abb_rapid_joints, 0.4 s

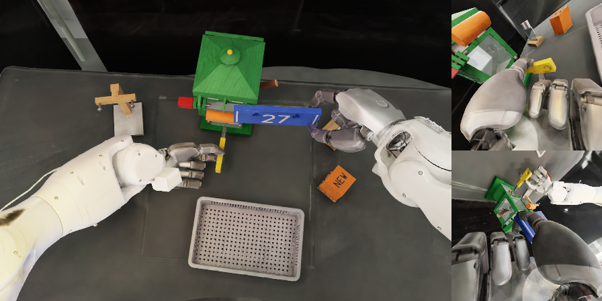R joints 115 -59 -33 101 -57 -5 -9, 517 -138 249, 10 60 -80, -99 12 -4, 8, tips -42 -85 194, -42 -100 193, -25 -77 96, -5 -80 91, 13 -87 82. L joints 80 -31 -23 65 40 2 -30, 503 27 75, 11 -99 -4, -14 2 -99, 24, tips -43 79 194, -44 112 195, -25 77 98, -4 79 93, 14 85 83. Camera 237 13 950, 30 0 -95, 1 -100 0
T_ROB_R: MoveAbsJ [114.6,-59.2,-33.1,101.4,-56.7,-4.7,-9.4], vmax, fine, tool0;
T_ROB_R: g_MoveTo 8.1;
T_ROB_R: Set_thumb [-42.2,-85.3,193.8];
T_ROB_R: Set_index [-41.5,-100.1,193.3];
T_ROB_R: Set_middle [-25.5,-77.4,96.4];
T_ROB_R: Set_ring [-5.2,-80.4,90.8];
T_ROB_R: Set_little [12.8,-86.6,81.5];
T_ROB_L: MoveAbsJ [79.8,-30.5,-22.7,65.5,40.0,2.3,-30.3], vmax, fine, tool0;
T_ROB_L: g_MoveTo 23.8;
T_ROB_L: Set_thumb [-43.5,79.1,194.4];
T_ROB_L: Set_index [-43.9,112.5,195.3];
T_ROB_L: Set_middle [-25.3,77.0,98.0];
T_ROB_L: Set_ring [-4.0,79.0,93.1];
T_ROB_L: Set_little [14.3,84.8,82.5];

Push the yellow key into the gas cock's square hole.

T_ROB_R: g_MoveTo 0.0;
T_ROB_R: Set_thumb [-42.4,-84.9,193.9];
T_ROB_R: Set_index [-41.4,-100.0,193.2];
T_ROB_L: MoveAbsJ [78.4,-28.7,-22.5,61.8,40.1,4.2,-30.7], vmax, fine, tool0;
T_ROB_L: g_MoveTo 8.4;
T_ROB_L: Set_thumb [-43.5,78.9,194.5];
T_ROB_L: Set_index [-43.7,112.2,195.2];
